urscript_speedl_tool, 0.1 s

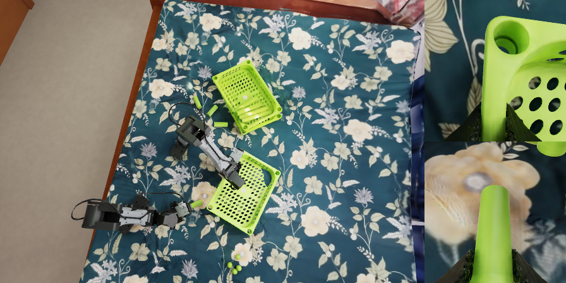R -115 1238 22, 72 61 32, 40 0 -92, 29. L 121 1213 261, 33 81 48, 87 -8 -48, 15. Camera 1265, 0 96 29, 100 0 0

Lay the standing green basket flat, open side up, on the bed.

speedl(in_tool([0.000, 0.000, 0.000, 0.00, 0.00, 0.00]), a=5) # right
rq_move(255) # right
speedl(in_tool([-0.015, -0.006, 0.032, -0.03, 0.09, -0.03]), a=5) # left
rq_move(255) # left
